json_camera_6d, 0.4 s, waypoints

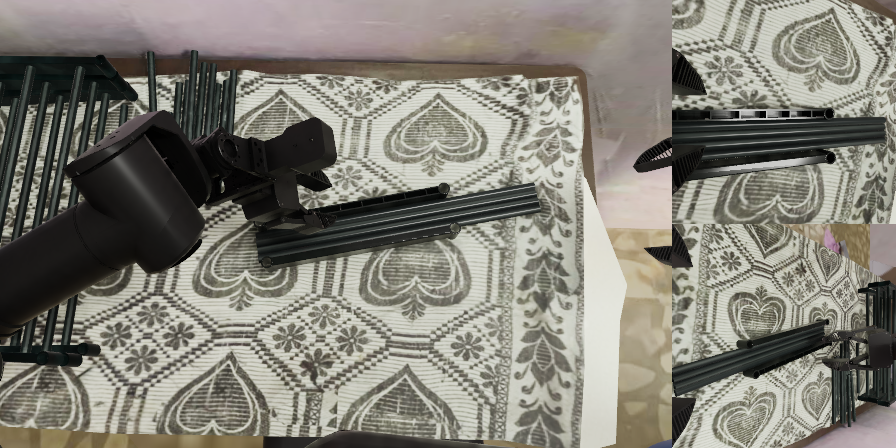R 339 -14 672, -76 16 63, 1 -96 27, 94. L -18 -29 807, 55 15 82, 14 95 -27, 42. Camera 851, -4 -26 -96
{"right": {"position": [0.339, -0.014, 0.672], "rotation": [-0.649, -0.210, -0.731, 0.013, -0.964, 0.265], "gripper": 0.094}, "left": {"position": [-0.018, -0.029, 0.807], "rotation": [0.825, -0.268, -0.497, 0.144, 0.951, -0.274], "gripper": 0.042}}

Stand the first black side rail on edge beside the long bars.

{"right": {"position": [0.339, -0.014, 0.672], "rotation": [-0.650, -0.210, -0.730, 0.013, -0.964, 0.265], "gripper": 0.094}, "left": {"position": [-0.083, -0.037, 0.736], "rotation": [0.833, -0.156, -0.531, 0.013, 0.965, -0.263], "gripper": 0.086}}
